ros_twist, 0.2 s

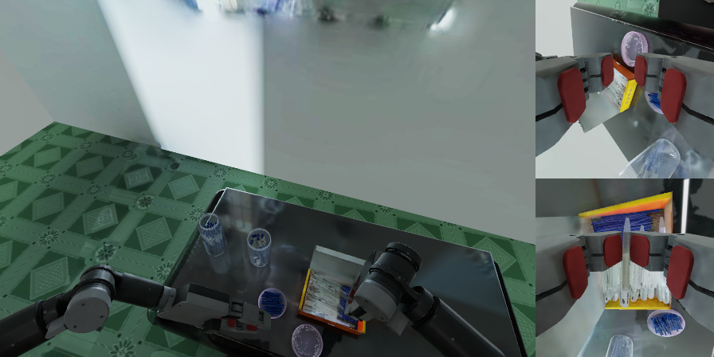R 334 -265 85, 11 -6 -99, -87 47 -13, 9. L 251 12 158, -3 -77 -64, 2 64 -77, 33. Base. Camera 81 0 927, 67 0 -74, 1 -100 1

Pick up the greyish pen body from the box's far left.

right_twist: {linear: {x: -0.038, y: 0.024, z: 0.071}, angular: {x: 0.02, y: -0.01, z: 0.02}}
right_gripper: {position: 0.008}
left_twist: {linear: {x: 0.000, y: 0.000, z: 0.000}, angular: {x: 0.00, y: 0.00, z: 0.00}}
left_gripper: {position: 0.034}
cmd_vel: {linear: {x: 0.000, y: 0.000}, angular: {z: 0.00}}
